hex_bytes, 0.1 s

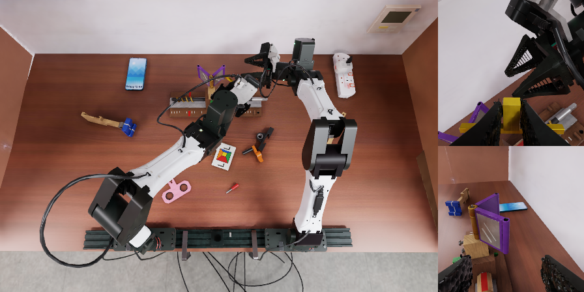R 92 695 503, -95 19 24, 24 -3 97, 52. L 62 639 411, 37 25 90, 81 39 -44, 13. Camera 903, 0 95 31, 100 0 0

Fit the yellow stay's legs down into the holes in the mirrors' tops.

8008008008008008006A280177B86E89484576DFFF
